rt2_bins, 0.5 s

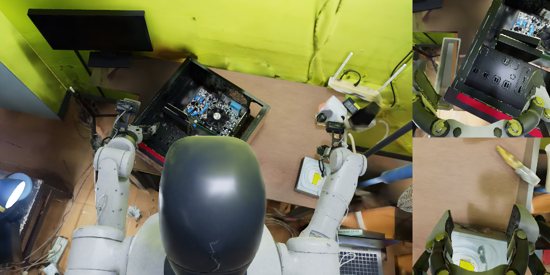R 440 -470 72, 49 -5 -87, -10 -99 0, 77. L 457 251 268, 80 -11 -59, -15 -99 -2, 121. Camera 6 -10 1352, 34 2 -94, 4 -100 -1

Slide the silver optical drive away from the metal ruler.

0 127 127 128 128 128 128 92 128 128 128 128 128 128 0
